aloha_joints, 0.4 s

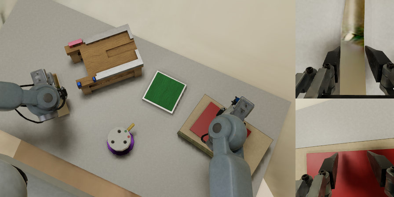R joints -53 48 0 93 87 -41 51, 481 -333 145, 40 -10 -91, -24 -97 0, 45. L joints 35 -41 53 -97 -121 -22 -62, 319 261 51, 22 21 -95, 69 -72 1, 37. Camera 140 -180 1380, 22 10 -97, 41 -91 0
[0.614, -0.718, 0.921, -1.693, -2.109, -0.390, -1.075, 0.36, -0.924, 0.832, 0.007, 1.619, 1.524, -0.707, 0.891, 0.44]

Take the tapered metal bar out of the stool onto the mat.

[0.662, -0.753, 0.881, -1.627, -2.080, -0.369, -1.047, 0.00, -0.924, 0.832, 0.007, 1.619, 1.524, -0.707, 0.891, 0.45]
